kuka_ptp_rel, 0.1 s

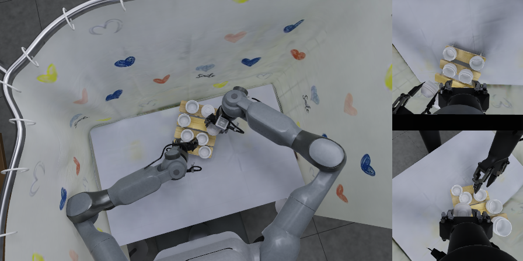R joints 44 42 -93 88 18 17 -66, 489 -195 215, -7 22 -97, 64 76 12, 61. L joints -5 -65 59 -104 56 -15 64, 484 -77 183, 42 -30 -86, 23 95 -22, 69. Camera 245 -47 1587, 19 -5 -98, -27 -96 0

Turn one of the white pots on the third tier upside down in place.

R: PTP_REL {A1 0.01, A2 0.98, A3 -0.30, A4 0.43, A5 -1.33, A6 -0.50, A7 0.19}
R: GRIP(50.0)
L: PTP_REL {A1 -0.20, A2 -0.18, A3 0.71, A4 0.16, A5 1.01, A6 -0.50, A7 -0.04}
L: GRIP(68.0)
